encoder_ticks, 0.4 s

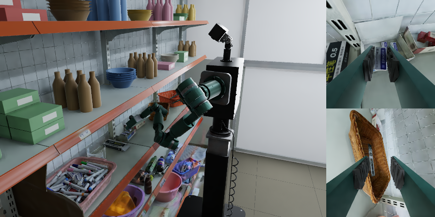R joints 79 -16 -104 -107 -64 -4 61, 430 -459 135, 71 60 -37, 50 -6 86, 36. L joints 45 99 -38 -68 10 75 -58, 561 69 83, 73 -15 -67, -20 -98 0, 19. Camera -225 1396 779, 35 -87 -34, -93 -37 0
2943,1868,866,828,1322,2001,2746,36,2565,3176,1612,1279,2165,2896,1388,19

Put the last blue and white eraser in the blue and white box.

2943,1868,866,828,1322,2001,2746,35,2510,3190,1611,1366,2109,2899,1383,0
